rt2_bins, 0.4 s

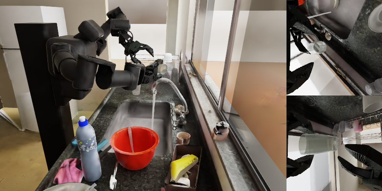R 497 50 360, 46 89 0, 5 -3 100, 65. L 421 85 385, 76 -28 -59, 61 62 50, 89. Camera 488 -1135 662, -9 92 -38, 100 9 0

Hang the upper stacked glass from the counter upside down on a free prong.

0 128 128 128 128 128 128 168 151 120 110 128 128 128 25
